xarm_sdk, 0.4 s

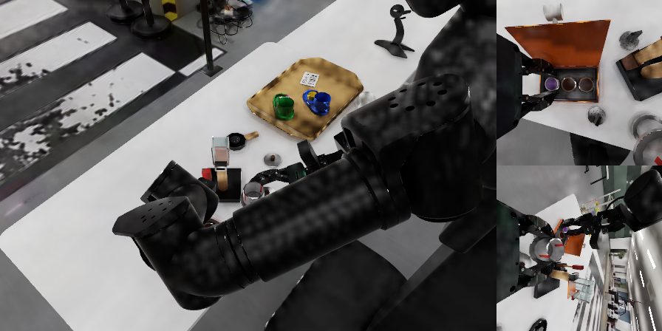R 322 114 113, 66 64 -39, 70 -72 -1, 56. L 373 323 20, 0 -1 -100, -98 -21 0, 39. Camera 5 535 918, 38 -48 -79, -78 -62 0
right.set_servo_cartesian([322.4, 114.2, 113.1, -178.0, -67.1, 42.2])
right.set_gripper_position(492)
left.set_servo_cartesian([373.2, 323.4, 19.8, 180.0, -0.3, -77.8])
left.set_gripper_position(342)

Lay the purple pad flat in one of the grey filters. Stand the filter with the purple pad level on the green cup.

right.set_servo_cartesian([323.7, 133.8, 106.8, -179.3, -67.2, 42.9])
right.set_gripper_position(135)
left.set_gripper_position(0)
